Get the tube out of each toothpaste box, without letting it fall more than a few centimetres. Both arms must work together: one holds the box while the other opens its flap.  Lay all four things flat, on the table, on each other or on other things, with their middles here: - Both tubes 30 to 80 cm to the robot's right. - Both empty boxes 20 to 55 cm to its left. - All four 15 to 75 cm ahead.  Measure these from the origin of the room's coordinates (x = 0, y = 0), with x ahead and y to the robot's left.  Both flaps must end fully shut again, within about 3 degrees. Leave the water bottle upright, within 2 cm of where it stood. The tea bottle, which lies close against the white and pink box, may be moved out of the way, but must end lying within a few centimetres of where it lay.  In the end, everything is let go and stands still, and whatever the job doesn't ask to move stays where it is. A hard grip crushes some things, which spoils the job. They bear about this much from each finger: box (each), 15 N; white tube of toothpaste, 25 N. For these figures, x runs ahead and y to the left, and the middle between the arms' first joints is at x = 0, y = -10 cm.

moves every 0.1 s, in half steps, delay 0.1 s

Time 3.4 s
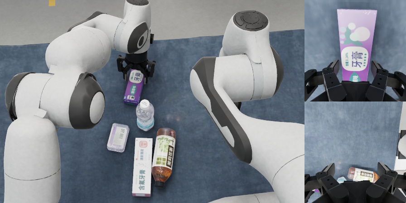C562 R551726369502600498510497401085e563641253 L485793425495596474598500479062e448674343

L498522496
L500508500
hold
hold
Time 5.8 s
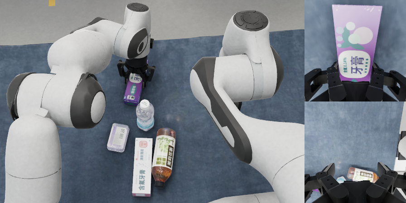C562 R551726369502600498514498401085e564641252 L485796424495597475598500479051e448674343

R505490511514460497500 L512432495520506482500
R507490511516452497500 L521408490531508471500
R509488513518448496500 L529398487535512465500
R507488515518446496500 L541396486540512461500
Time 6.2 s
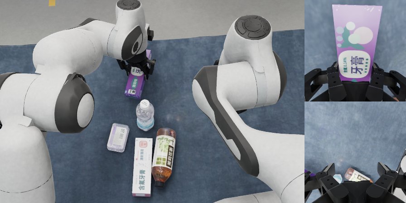C562 R552724371503599509543507410085e567644248 L489781425508599491596490473051e444662334

R507488515518446496500 L544398484542514462500
R509488515518444496500 L549400488544514460500
R507486515518444496500 L550402484542514460500
R507488513518446498500 L549402486542514460500
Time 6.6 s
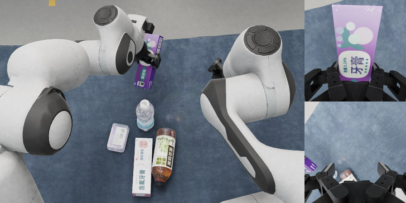C562 R553721375500597524576515436085e574648242 L499760424536592519587475458051e437647319

R507488515518446498500 L553402487542512462500
R503494508510470499500 L531440491524508476500
R503494508508470505500 L529446491522508478500
R501494506504476502500 L518462498517506486500
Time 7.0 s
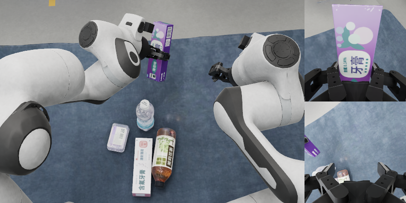C562 R554718377492594533592520465085e582653239 L508744422556575535577468445051e431643312

R505490511507466509500 L533436495526506474500
R502494504506476503500 L523462490518506484500
R501490508507468511500 L524448496520506480500
R503488510509454511500 L523454494522508482500
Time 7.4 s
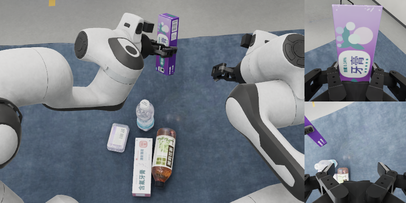C562 R555717379482592534596524485085e589655240 L513733421567561542570467437051e419647315

R503484514508444519500 L527454492520504484500
R505484514506444519500 L509480495511500491500
R503484514507444517500 L505504492496502500500
R505482514509444517500 L511498495488502499500
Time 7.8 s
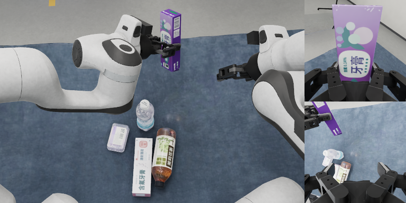C562 R555714381460587529591534524085e602659245 L517728421574550546565467432051e407655321

R505484512508446519500 L512508495472500501500
R503484512508446519500 L519518494460500502500
R495498512507454515500 L525522492450502501500
R485510513505462511500 L527526494444500501500
